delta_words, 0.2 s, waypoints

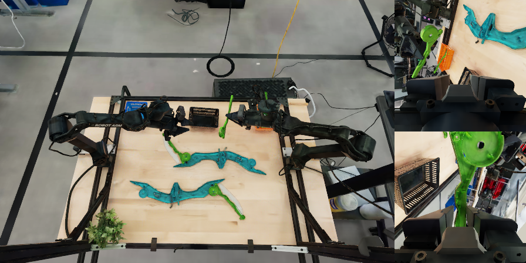R 145 831 452, -88 36 31, -41 -91 -10, 16. L -32 857 415, 86 50 10, -46 84 -29, 35. Camera 1035, 1 91 42, 100 -1 0

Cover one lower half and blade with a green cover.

R left 27 up 5 near 16 tipnear 3 ccw 4 tipleft 8 close 16 L right 16 up 11 away 6 tipaway 3 cw 3 tipright 8 open 1
